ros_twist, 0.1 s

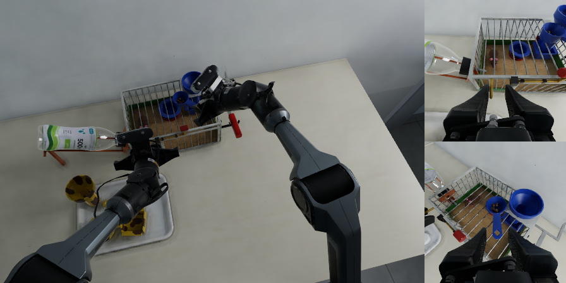R 559 -114 163, 52 48 -70, 68 -73 -1, 38. L 476 56 113, 75 2 -66, 3 -100 0, 30. Camera 68 -40 864, 46 -10 -88, -21 -98 0

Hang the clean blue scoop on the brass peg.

right_twist: {linear: {x: 0.000, y: 0.000, z: 0.000}, angular: {x: 0.00, y: 0.00, z: 0.00}}
right_gripper: {position: 0.039}
left_twist: {linear: {x: -0.086, y: 0.059, z: 0.094}, angular: {x: 0.01, y: 0.03, z: -0.04}}
left_gripper: {position: 0.030}
